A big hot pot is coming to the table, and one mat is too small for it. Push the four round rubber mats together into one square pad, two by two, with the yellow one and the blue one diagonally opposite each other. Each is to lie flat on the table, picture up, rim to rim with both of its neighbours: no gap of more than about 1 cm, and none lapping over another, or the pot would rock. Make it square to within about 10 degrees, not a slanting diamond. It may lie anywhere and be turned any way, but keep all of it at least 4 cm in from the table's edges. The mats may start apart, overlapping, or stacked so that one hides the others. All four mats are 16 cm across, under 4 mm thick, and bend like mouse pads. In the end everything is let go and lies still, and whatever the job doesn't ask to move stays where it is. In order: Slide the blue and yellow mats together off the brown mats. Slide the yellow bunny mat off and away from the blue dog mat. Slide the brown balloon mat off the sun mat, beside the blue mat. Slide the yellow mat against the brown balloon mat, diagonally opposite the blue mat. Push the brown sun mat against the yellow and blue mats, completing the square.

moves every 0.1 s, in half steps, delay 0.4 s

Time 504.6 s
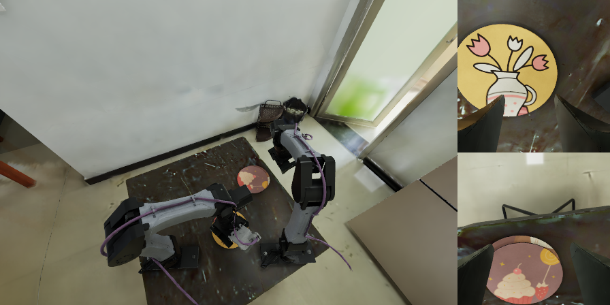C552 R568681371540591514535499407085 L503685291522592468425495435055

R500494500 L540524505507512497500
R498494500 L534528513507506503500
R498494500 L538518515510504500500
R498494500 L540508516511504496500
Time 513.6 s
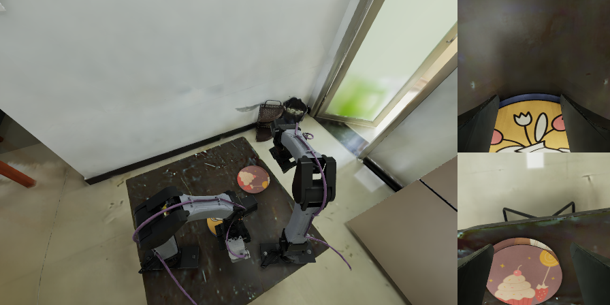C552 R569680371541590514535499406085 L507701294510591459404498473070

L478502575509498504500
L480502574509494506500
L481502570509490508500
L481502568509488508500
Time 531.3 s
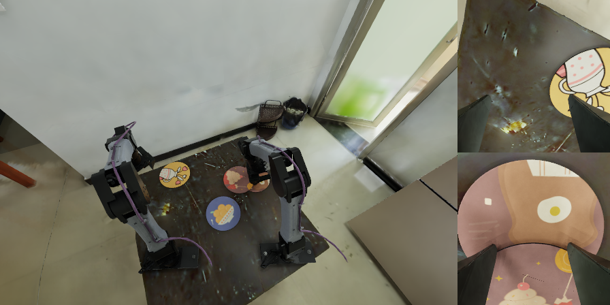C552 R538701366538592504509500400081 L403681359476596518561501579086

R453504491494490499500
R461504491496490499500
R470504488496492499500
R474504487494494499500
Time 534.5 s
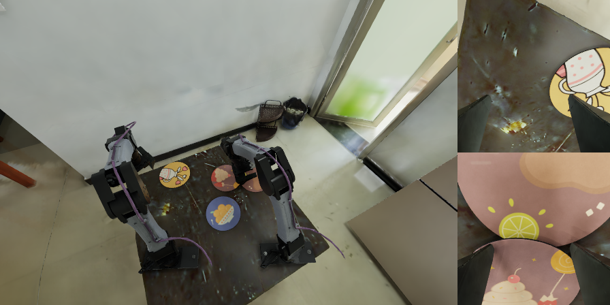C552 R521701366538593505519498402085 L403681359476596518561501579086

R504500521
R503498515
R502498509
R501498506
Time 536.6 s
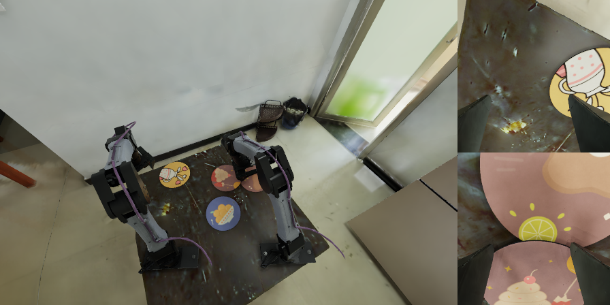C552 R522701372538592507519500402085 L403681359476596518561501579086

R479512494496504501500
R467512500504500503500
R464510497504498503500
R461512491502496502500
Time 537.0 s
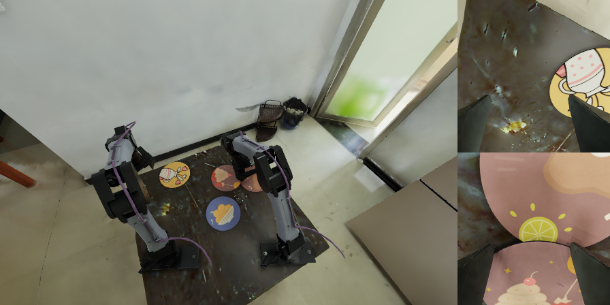C552 R522701372538592506519498402085 L403681359476596518561501579086

R458512486502494502500
R463514483500494502500
R457514482498492502500
R453516481498492502500
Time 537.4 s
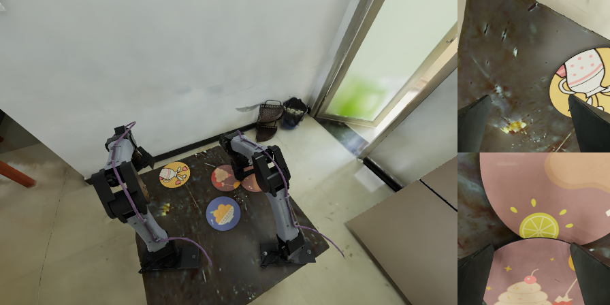C552 R520701372539592506520498402085 L403681359476596518561501579086

R441514491498474502500
R431514497496456501500
R426514494496454501500
R429512489494458501500
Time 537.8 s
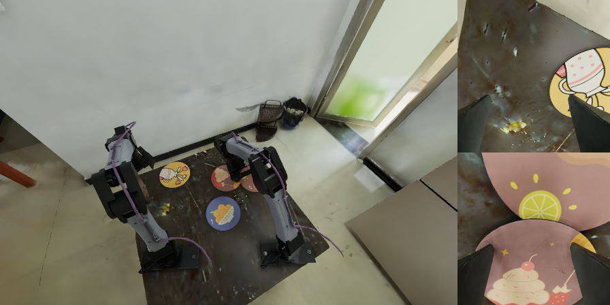C552 R515701370538592509524500403085 L403681359476596518561501579086

R434512482494464499500
R435512480494466499500
R436512474494466499500
R436512472494466499500
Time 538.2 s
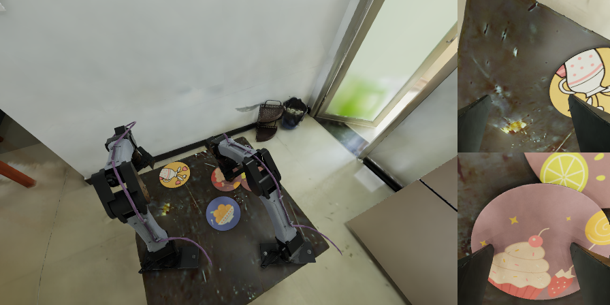C552 R504702371535592517541501409085 L403681359476596518561501579086

R437512470494464499500
R435512467494462499500
R439512466494462499500
R441510467494462499500
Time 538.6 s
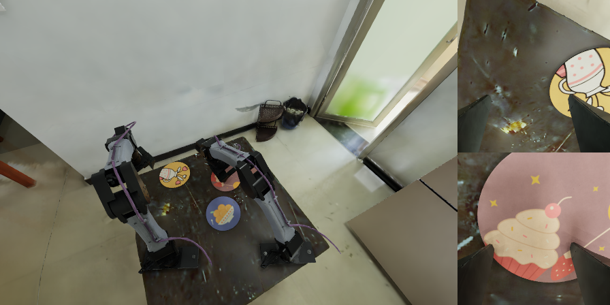C552 R494702369532592523556501417085 L403681359476596518561501579086

R453512471494468499500
R462512475496474499500
R471510480496480499500
R477510483496486499500
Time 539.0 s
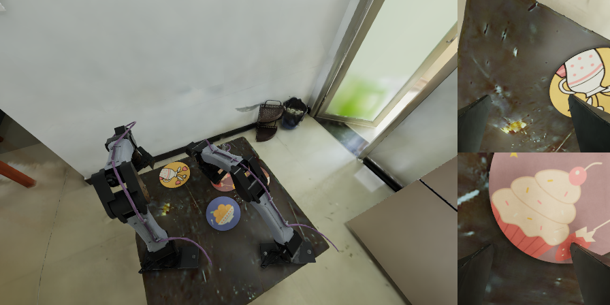C552 R484702366528592528571500429085 L403681359476596518561501579086

R482508486496490501500
R490506490496494501500
R494506491496496499500
R493506493
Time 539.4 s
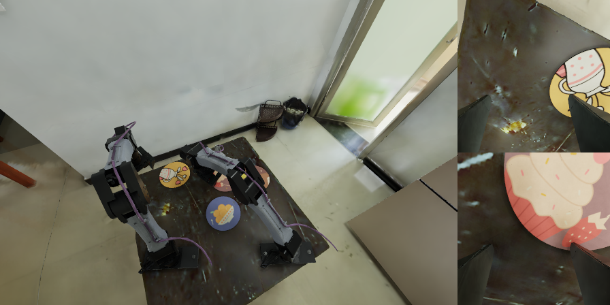C552 R479702363525592530578499438085 L403681359476596518561501579086

R493506493
R496508491
R496510489
R498508491
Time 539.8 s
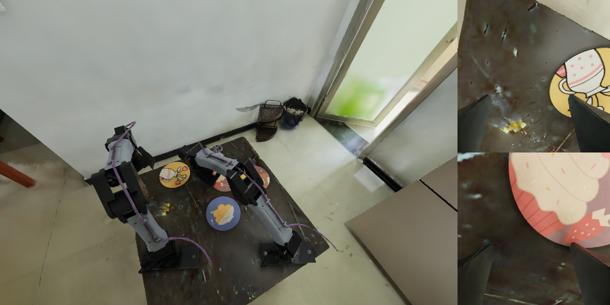C552 R478702362524592531580499440085 L403681359476596518561501579086

R497504493
R499504496
hold
hold
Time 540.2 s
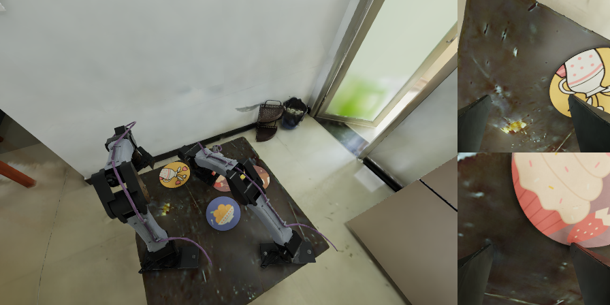C552 R477702362523592531580499440085 L403681359476596518561501579086

hold
R495484503503500505500
R491464506506500509500
R486446512510500512500
R478426518513500517500
R514412543514500513471
R553404565515500509471
R589408578514498503483
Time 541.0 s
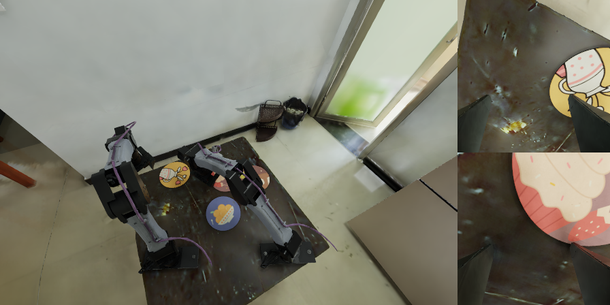C552 R477702362523592530581499441085 L403681359476596518561501579086

R620416586513500498500
R634440576511500494500
R636460564510498490500
R639476551507496487500
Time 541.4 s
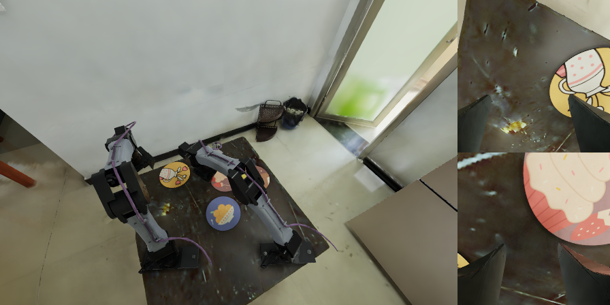C552 R478697366520593532582503442057 L403681359476596518561501579086

R642480545507496485500
R629486537507496485500
R617492528508496487500
R570496515503496494500
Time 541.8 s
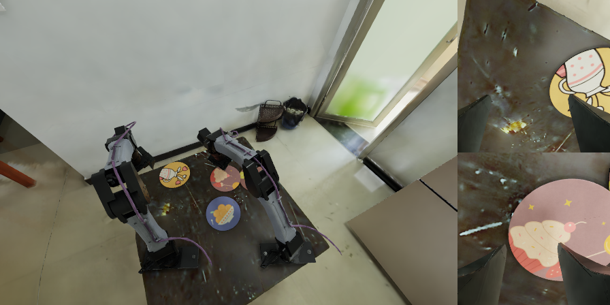C552 R497693378522591534580503441057 L403681359476596518561501579086

R534498502498498500500
R508496501497498506500
R496506499494500509500
R496508501495500507500
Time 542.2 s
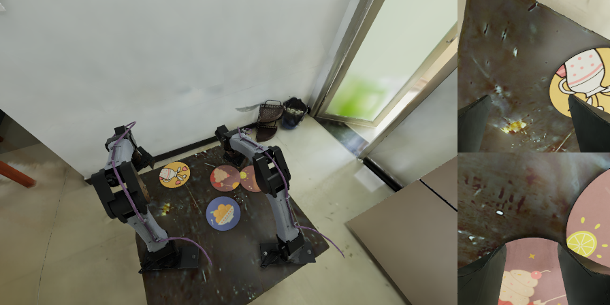C552 R515697384527590534581498441057 L403681359476596517561501579086

R499512504495502507500
R503504507497502504500
R507496507
R508490510
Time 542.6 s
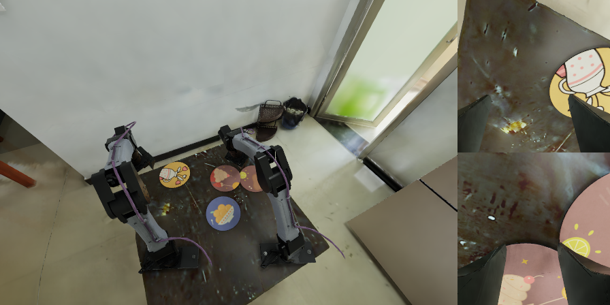C552 R516697384525591532582498443057 L403681359476596518561501579086

R510490510
R510490510
R511490508
R511490508
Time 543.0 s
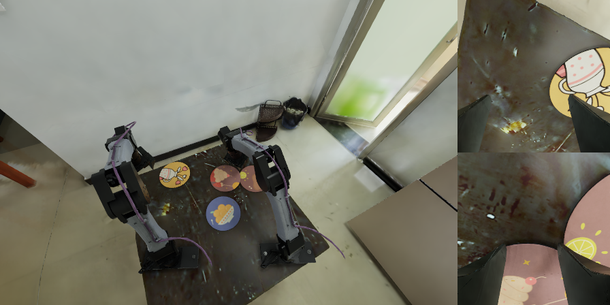C552 R515700384523593529582498443057 L403681359476596518561501579086

R507492507
R503492505
R500492502
R500494502
R500494502
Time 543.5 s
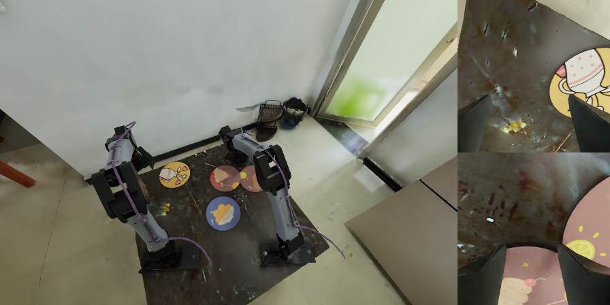C552 R516700384523593529582498442057 L403681359476596517561501579086

R500494500
R500494500
R500494500
R500494500
R500496500
R500496500
R500496500
R500496500
R500496500
R499504504
R497512506
R497516507
R497522507
R497524507
R497526506
R500526502
R500526502
R500526502
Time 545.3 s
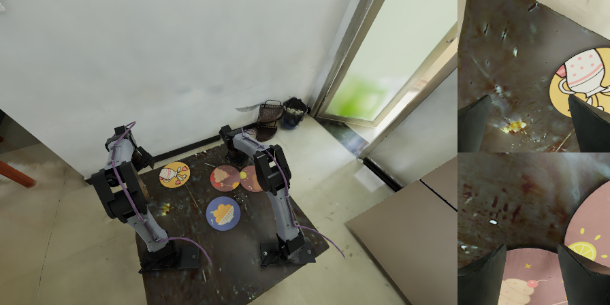C552 R516700385522593530581499442057 L403681359476596517561501579086

R500526500
R500526502
R500526498
R500524498
R500516498
R500506500
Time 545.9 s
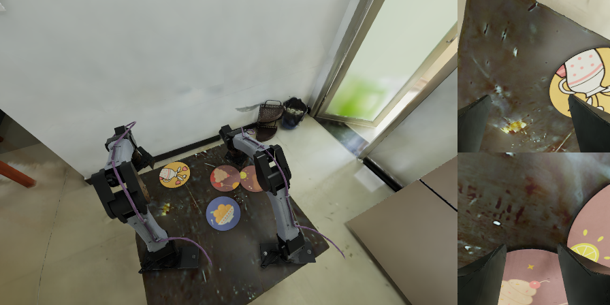C552 R515700386522592531581500442057 L403681359476596517561501579086

hold
R495504495
R487506492
R479506484500500500510
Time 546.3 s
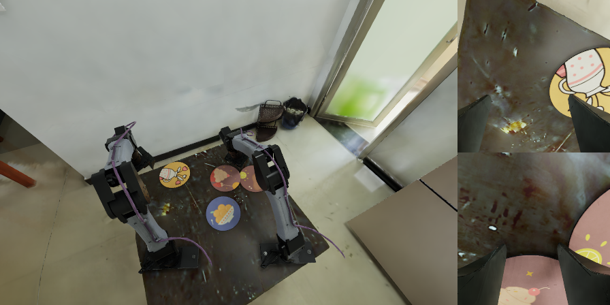C552 R515703386523593530581498442057 L403681359476596517561501579086

R472506476498502500510
R460506466498504502521
R454506461498508502516
R456506455496518499510
R458506453496526499500
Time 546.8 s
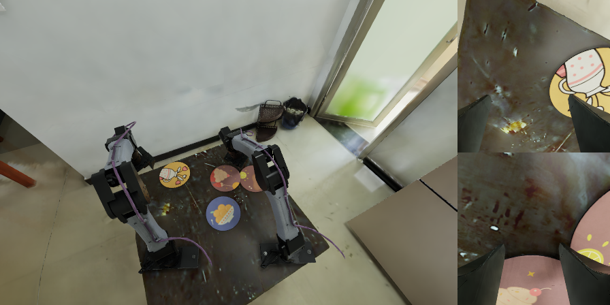C552 R515703386523592530581499442060 L403681359476596517561501579086

R451506456498530502500
R445506457499532504500
R437506456499528504500
R434506453499524504500
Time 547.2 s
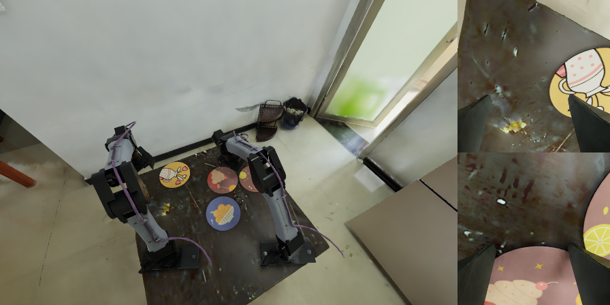C552 R508703381524592530580499439081 L403681359476596517561501579086

R431506454500514502500
R431506454500506502500
R433506455500498502500
R434506453497494504500
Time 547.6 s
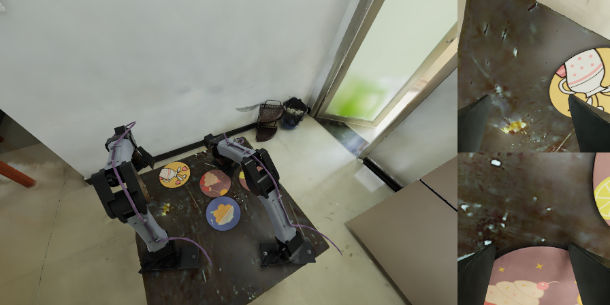C552 R500703375528592527571499430081 L403681359476596517561501579086

R441506456495490503500
R447506457493488503500
R458506462494488501500
R466506465494490501500
